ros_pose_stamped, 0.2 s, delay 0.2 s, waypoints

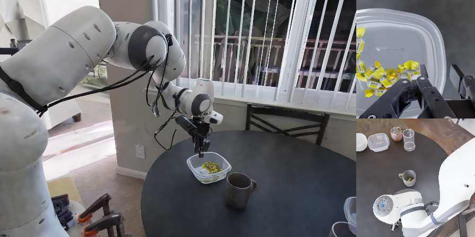R 665 220 66, -2 -1 -100, 19 98 -1, 37. Camera 55 -484 660, 52 75 -42, 83 -56 2
pose: {position: {x: 0.6648, y: 0.2198, z: 0.0656}, orientation: {x: -0.094, y: -0.995, z: 0.006, w: 0.011}}
gripper: {position: 0.0367}

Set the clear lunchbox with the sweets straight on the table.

pose: {position: {x: 0.6708, y: 0.2215, z: 0.0532}, orientation: {x: -0.091, y: -0.996, z: 0.005, w: 0.003}}
gripper: {position: 0.0360}
